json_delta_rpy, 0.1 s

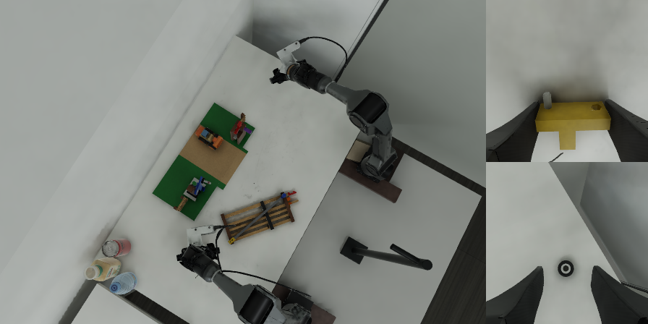R 458 -440 54, 43 -25 -86, -50 -87 0, 44. L 376 280 15, 0 0 -100, -77 -63 0, 60. Camera 291 131 1440, 8 -14 -99, -86 -50 0

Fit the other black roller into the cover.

{"left": {"rotation": {"roll": -0.1, "pitch": -0.2, "yaw": -0.1}, "grip": 0.89}}
